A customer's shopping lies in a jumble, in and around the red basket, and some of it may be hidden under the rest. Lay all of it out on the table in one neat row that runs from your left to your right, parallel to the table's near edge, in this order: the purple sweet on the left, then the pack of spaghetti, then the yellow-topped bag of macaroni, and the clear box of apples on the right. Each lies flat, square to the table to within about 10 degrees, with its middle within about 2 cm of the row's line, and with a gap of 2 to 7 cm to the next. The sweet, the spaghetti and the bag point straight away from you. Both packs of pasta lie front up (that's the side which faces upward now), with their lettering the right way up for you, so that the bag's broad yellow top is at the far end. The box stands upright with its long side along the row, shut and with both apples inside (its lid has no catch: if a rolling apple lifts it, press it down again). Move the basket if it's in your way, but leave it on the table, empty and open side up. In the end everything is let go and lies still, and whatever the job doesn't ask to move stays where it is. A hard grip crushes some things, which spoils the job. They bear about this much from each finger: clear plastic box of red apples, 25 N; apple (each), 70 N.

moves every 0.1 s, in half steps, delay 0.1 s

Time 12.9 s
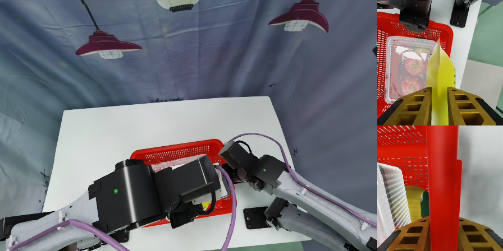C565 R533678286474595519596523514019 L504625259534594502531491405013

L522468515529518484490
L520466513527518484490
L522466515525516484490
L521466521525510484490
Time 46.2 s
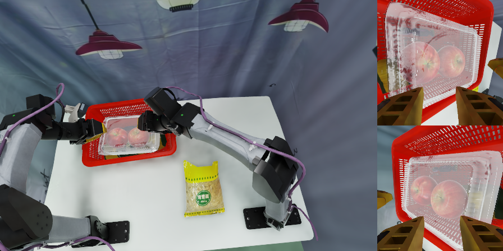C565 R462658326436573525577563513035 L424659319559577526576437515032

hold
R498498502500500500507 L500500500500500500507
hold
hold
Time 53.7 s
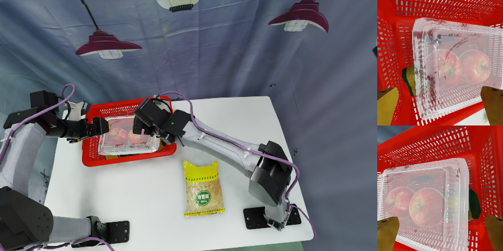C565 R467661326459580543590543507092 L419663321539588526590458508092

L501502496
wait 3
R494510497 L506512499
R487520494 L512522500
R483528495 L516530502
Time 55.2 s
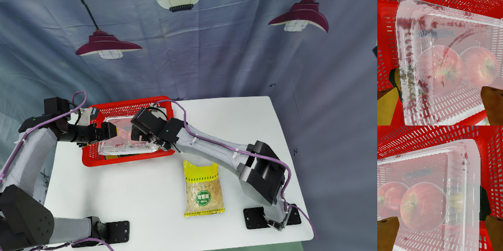C565 R463670324458581542590543507092 L424670320542587525589455508092

R485508508499502518500 L510520512502500486500
R487504508500502516500 L509516509502500488500
R493500507498502512500 L507514509502500490500
R495492505499502508500 L505512509499500492500
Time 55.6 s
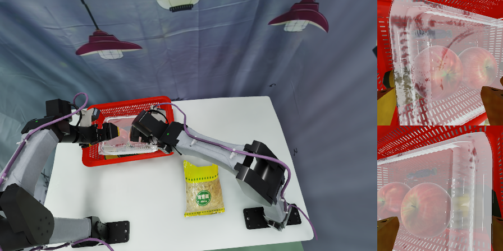C565 R461672324454578542588547507092 L425671320545586526588452508092

R497492504499500506500 L505512509499500492500
R497492504499500506500 L505512507499500494500
R497492506499500506500 L505512507499500494500
R497492504 L503510507499500494500
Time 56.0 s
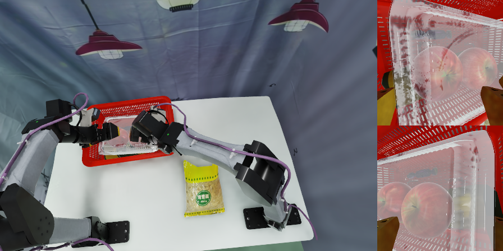C565 R460672324454578542587548507092 L426672320545585526587452508092

R499490506 L503510505
R499490506 L501508504
R499490506 L500506502
R499490506 L498506500
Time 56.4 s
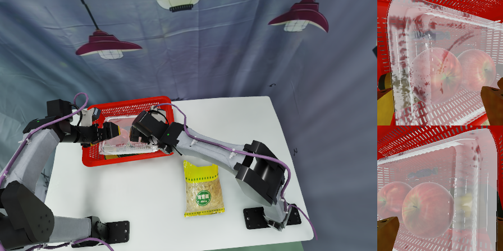C565 R460673324453578542587549506092 L426672321547584527586449508092

R499490506 L498504500
R499490506 L498504500
R499492504 L498504500
R499492504 L498504500
R499492504 L498504500
R499492504 L498504500
R499492504
R499492504
R499492504
R499492504
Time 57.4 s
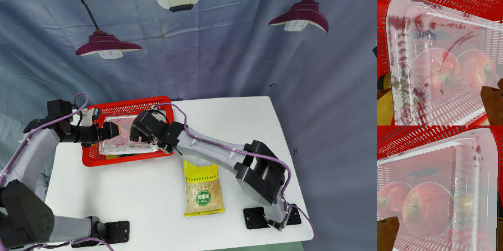C565 R460672324453578541587549506092 L426672321548584526585449509092

R498494502
R498494502
R498494502
R498494502
R500494502
R500494502
R500494502
R498494502
R500496502
R498494502
R498496502
R498496500
R498496500
R498496500
R495496507 L501502506500502500500
R490494515501500504500 L504500515500502498500
R486490514501500508500 L508496515501502494500
R479486515500500510500 L512490516501502492500
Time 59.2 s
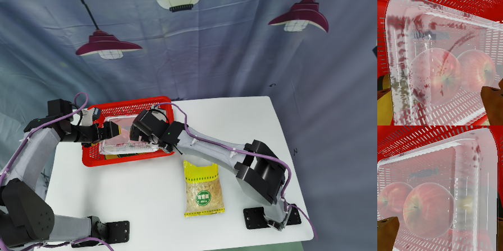C565 R460672325452577542586550506092 L427673322549583526585447509092

R478482509500500516500 L512480512504502486500
R477476505499498520500 L511470510505502483500
R480470501498498524500 L509460507508502477500
R480466497498496528500 L507452505506502473500
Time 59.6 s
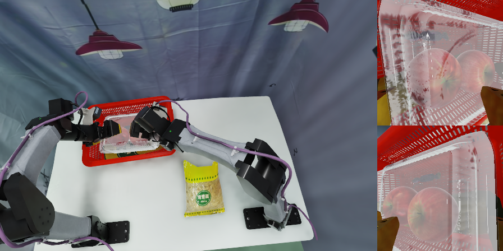C565 R460671327451576543585553504093 L427673323552582525583444510092

R481460493497494530500 L505446505509502469500
R479458491497494530500 L503442505509502469500
R481458489497494530495 L499444504508504471495
R484460487499494530495 L493446503510504473495
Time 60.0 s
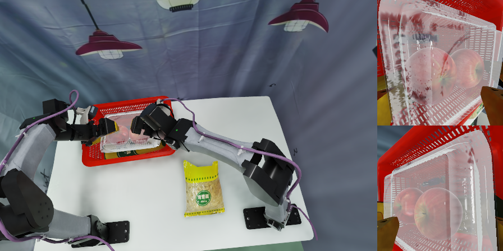C565 R461667328444570543579562503092 L427670323563573526573433510091

R486462486500492528493 L490452502510502477493
R486462486500492524493 L488458502511502483493
R486466488501492520493 L486462502510502487493
R482468487501492518500 L490464502509502493493
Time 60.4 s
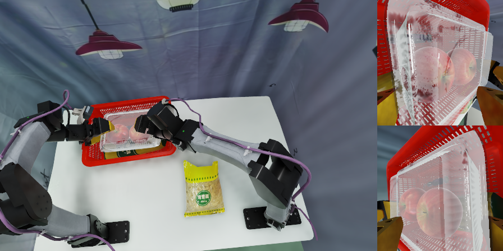C565 R463666328438566543574568501082 L426668323572565526565424509081

R480468487502492514500 L491466503507500497493
R478470487502492512500 L495466503506500499493
R478470487502492512500 L495464503506500499493
R478470487502492512500 L497464504506500499495
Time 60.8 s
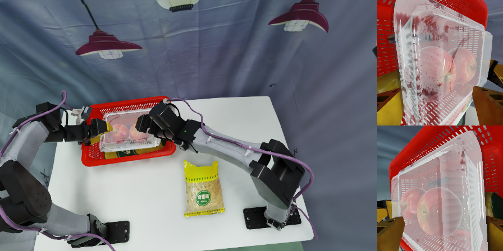C565 R463666328437565543572569501080 L424668323573563526563423509071

R480472487502492510500 L500462502506500499500
R482474487502494510500 L504466501506500499500
R485480490503494509500 L507472497
R489486494501496506500 L509476495
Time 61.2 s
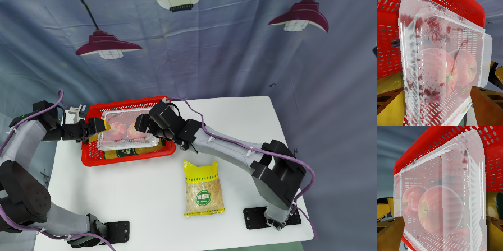C565 R462664328435563542570571502080 L423667324572563528564424508068

R489492494 L509478495
R490494497 L509480497
R490494497 L509484497
R492494497 L509490497
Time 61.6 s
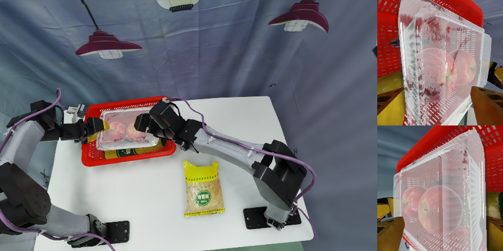C565 R462663328434562542569572502080 L423665324572563529564424507068

R492494497 L506496499
R492496497 L506498499
R492496497 L506498499
R492496497 L506498499
R492494497 L506498499
R492496497 L506498499
R492496497 L506498499
R492496497 L506498499
R494496497 L506498499
R494496499 L506500499
R494496499 L506498499
R494496499 L506498499
R494496499502498502495 L506500499499502496495
R494496499502498502495 L506500499499502496495
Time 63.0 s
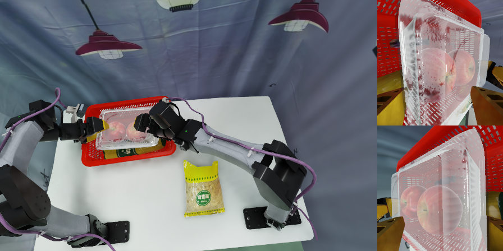C565 R462663328434562542569572502080 L423664324571563530565424507067

R492496497502498502494 L506500499499502496494
R492496497502498502494 L509500497499502496494
R493496495502498502494 L509500497499502496494
R491496495502498502494 L510502498499502496494
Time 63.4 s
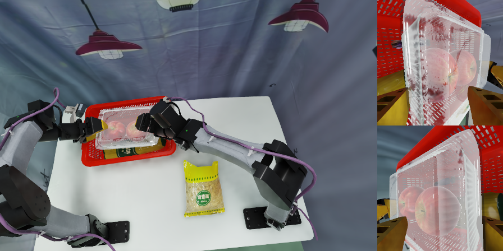C565 R463663329434562542569572502072 L422664324571563530565424507060

R491496493502498502494 L512502498499504496494
R489496492502498502494 L512500498499504496494
R489496492502496502494 L515500496499504496494
R487494490502496502494 L517500496499504496494
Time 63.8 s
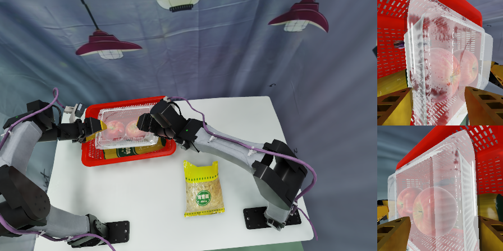C565 R463663329435562543570572502065 L421664324571564531565425507053

R487494490502496502494 L519500497499504494494
R487494490502496502494 L519500497499504494494
R485492490501496504494 L519500497499504494495
R483492489501496504494 L519500497499504494495
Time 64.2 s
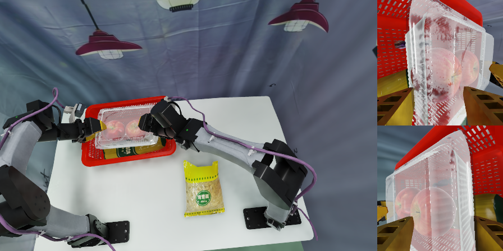C565 R464663329435563543570571501058 L421664324570564531565425508051

R483490489501494504494 L519500497499504494507
R483490489501494504495 L519500497499504494500
R483490489501494504495 L519500497499504494500
R486484488501494504507 L517494496499504494500
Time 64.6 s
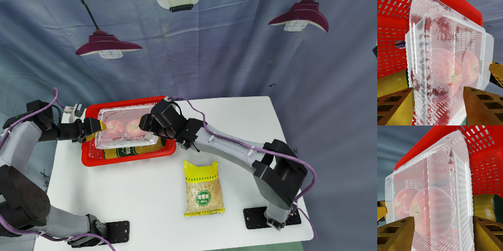C565 R464664329435563543570571501057 L421664324570564531565425508051

R488478488501494504500 L515488496499504494500
R490472488501494504500 L515480496499506494500
R492466489501494504500 L513472496499504494500
R492470489502494502500 L513478496499504496500
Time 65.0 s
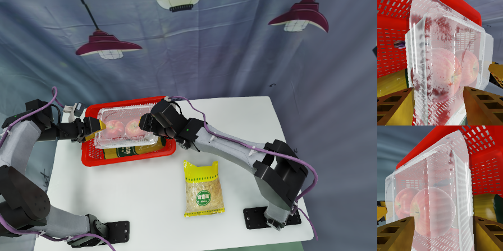C565 R464662329435563543570572501057 L421662324571564530565425508050

R490478488502494502500 L513488496501504496500
R490482488 L513492496501504496500
R489484490 L513494496501504496500
R490484488 L513494496501504496500
R490484488 L513494496501504496500
R489484490 L513494496501504496500
R489484490 L513494496501504496500
R490484488 L513494496501504496500
R490484488 L513494496501504496500
R490484488 L513494496501504496500
R490484488 L513494496501504496500
R490484488 L513494496501504496500
R498460490 L521472495501504496500
R506438489 L529448496501504496500
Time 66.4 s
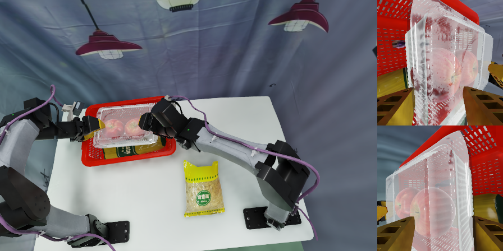C565 R464661329434562543569572501056 L421661324571564530565424509050

R520418487 L543426494501504496500
R533404485 L554414492501504496500
R552420476500494498500 L574428481501504496500
R566440467498492498500 L589450473499504496500
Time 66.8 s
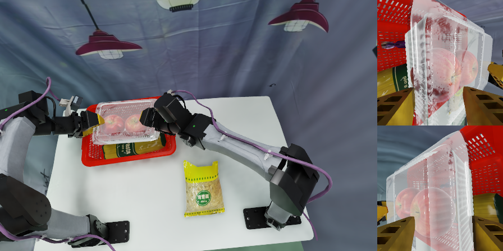C565 R468651329434560544568573501056 L425651324571564531565424507050

R560466467498492498500 L583474474497504495500
R562490465498492498500 L587496473495504495500
R564506465496492497500 L587512475
R562512465496492497500 L586516479
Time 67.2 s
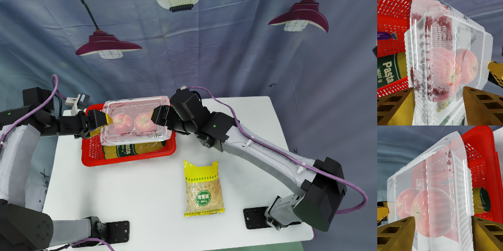C565 R480644325434561544568573502055 L437644319572563530564423508050

R564508465498494500500 L588508481
R568502468502494500500 L589502487508500501500
R563502471502494502500 L584502493510500502500
R565502473502494502500 L588502495510500502500
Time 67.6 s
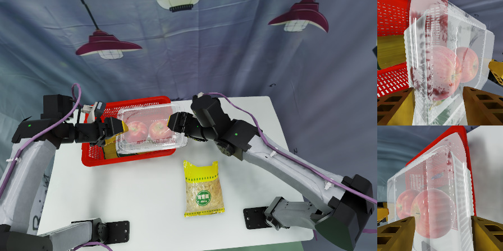C565 R493645320434562543569572501055 L450645313572564526563423512050

R564502475 L587502499512500502500
R562504477 L585504501514500500500
R562502475500494500500 L587504503516500500500
R567502474500494500500 L589502503518500501500
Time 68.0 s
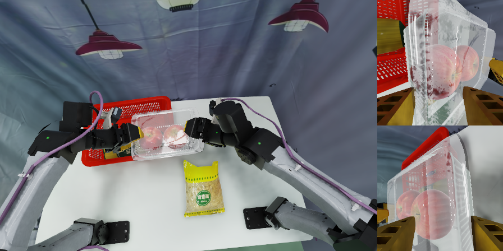C565 R505645315434562543569573501055 L462645307572565524563424514050

R564502475500494502500 L586502509518498501500
R567506474500494502500 L588506509520498501500
R569510474500494502500 L590508510522498501500
R563512473500492502500 L585510513522498501500
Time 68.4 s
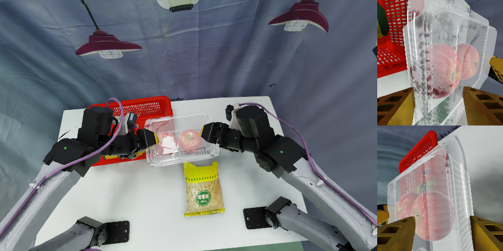C565 R518645311434561544569573501055 L475646302573565522563424515050

R565514471498492502500 L587512515524496502500
R567518470498492502500 L589516516524496502500
R562522467496490501500 L584518519524494502500
R565528461492490499500 L588524521524494502500
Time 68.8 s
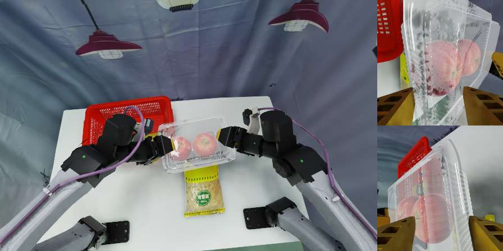C565 R530646309434559547568574503055 L487646297573565521564424513050

R567538458488488498500 L591532528522492501500
R562544453484488498500 L584534533522490501500
R563552447482488499500 L584540531522488501500
R564556441480486501500 L587542529524488504500
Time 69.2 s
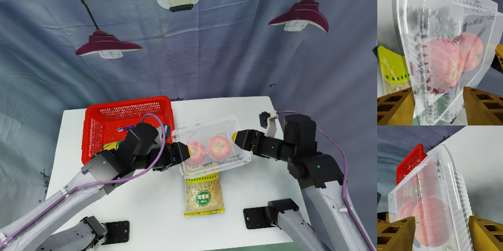C565 R542647308435557550568573506055 L499648292574565519564424512050

R558558438478486501500 L582542533524488504500
R559562434475488502500 L582544533524488504500
R559566432473488504500 L580544530524486504500
R551564431471488508500 L574540533524484504500
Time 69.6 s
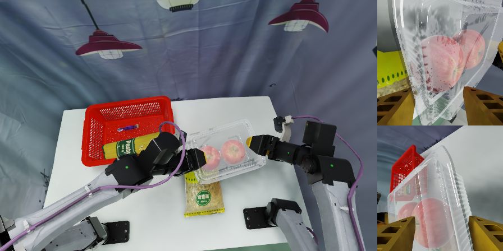C565 R554650305435556551570571510055 L512653289575564518563423511050

R552564427471488508500 L576540534524482504500
R545560416468486511507 L577528550527476498500
R538558411463488515500 L577508568529470492507
R531554406463488517500 L580510571530466490500
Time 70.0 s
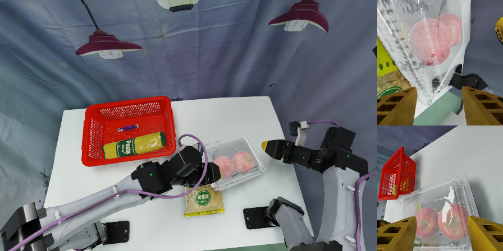C565 R569657305438557554573567512052 L523661280572569510568427507047

R525548403462486521507 L581518567530466490500
R508536408462486523500 L566516569529466492507
R504536406460484526500 L567530565527466494500
R505536402459484528507 L570538561525466494500
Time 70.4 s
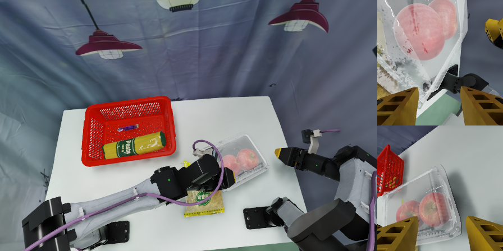C565 R581664301441559555576564513049 L533663277573567511567426505043

R492526406459488530500 L557534565525466496507
R490526403458486534500 L559536562525466494500
R484520405460486536507 L559532562526466492500
R477516410459488540500 L555530563526466492507
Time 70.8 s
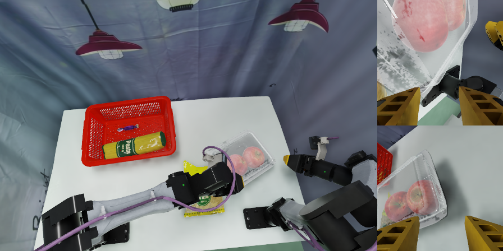C565 R591671297444562554579560513046 L541668274572568512568427505040

R467514414461488543500 L549534562524466491500
R458508419465486543507 L542530567526466490500
R457506423465488545500 L540524573526466488507
R452506428467488546500 L533524576526466488500
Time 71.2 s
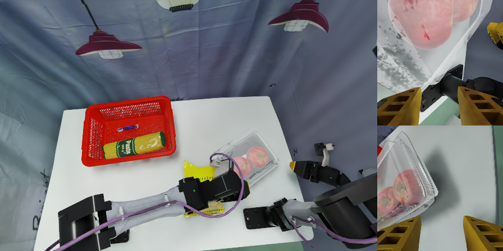C565 R597676293444565552580559511042 L546674270571569511569428505037

R447502435469488544507 L528518579526466488500
R445500439469490544500 L522522582526466490507
R442496441469492546500 L520526582526466492500
R440496440469492546507 L516530581526466492500
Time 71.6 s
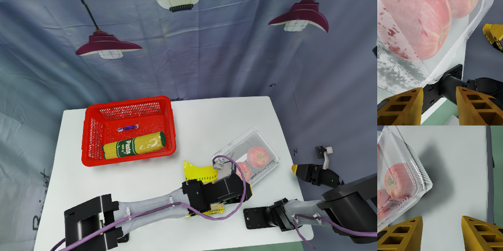C565 R599680291444565551580559512039 L549675269573568511568427505034

R436498442468492548500 L512536581525466494507
R434498441468492548500 L506542580525466496500
R432494443468494548507 L504544581525466498500
R428488443468494550500 L500542581524466500507
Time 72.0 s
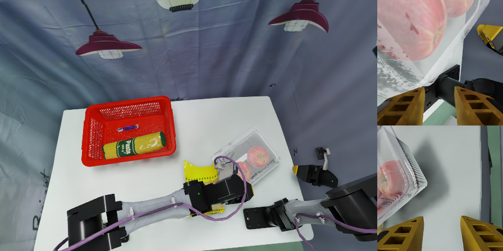C565 R601682291445566551581558512036 L551675269575565512565424505030

R426486442468494550500 L496542580522466499500
R422484442468494552507 L496542580522466501500
R422484442468494552500 L496540580522466499507
R420484439468494554500 L496540580522466499500
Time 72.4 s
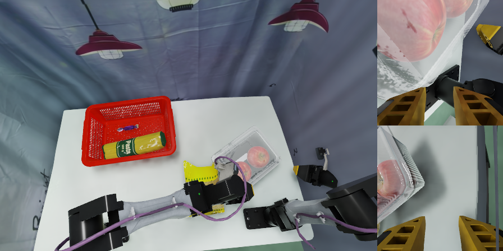C565 R602683291446567551581557512032 L551675269575565512565424504026

R420478443470494552507 L493538574522466501500
R422470452475494547500 L486536569519468505494
R429460463479494543500 L479536559517472509495
R435456472482496542507 L478536553515474510494
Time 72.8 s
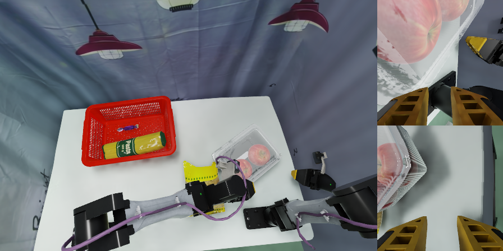C565 R600686287442567546578562510029 L554676272577561517561421504020

R441456477484498538500 L477532547513478510494
R448458482486500536500 L477532543510480512494
R454460485489500531507 L477532531508484513495
R459464488490502527500 L479530529508484513495
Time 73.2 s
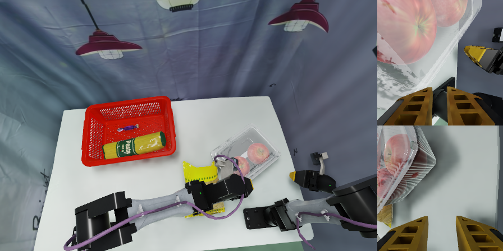C565 R597685285437565542574567508026 L554676275577560522560420504011

R467470489492502523500 L478528527508486513495
R473474492493500519507 L480526527506486511495
R479478495496500516500 L480522523506488511500
R484484496496502512500 L480520523506488511500
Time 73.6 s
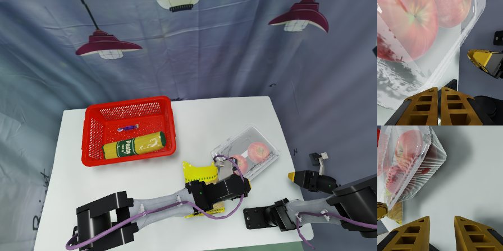C565 R594683284432561541569572507022 L553678275576560523561421505000

R490490498497502508507 L480520523506488511500
R496494499 L480520523506488511500
L480520523506488511500
R502498502500502500507 L480520523506488511500
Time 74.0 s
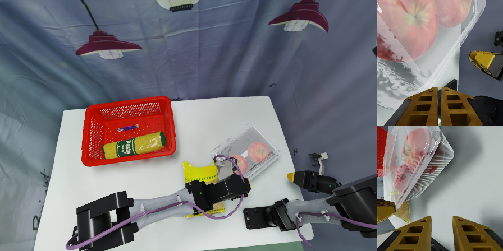C565 R592681284430559540566575505019 L553678275576560523561421505000

L480520523506488511500
L480520523506488511500
R504500503500500498507 L480520523506488511500
L480520523506488511500
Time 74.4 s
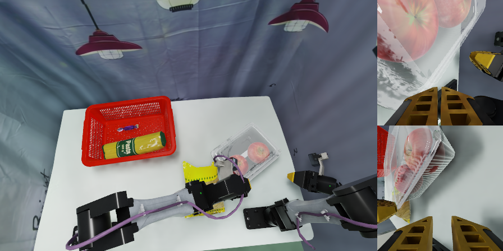C565 R592681283430559540566575505015 L553678275576560523561421505000

L480520523506488511500
R504500503502500498507 L480520523506488511500
L480520523506488511500
L480520523506488511500
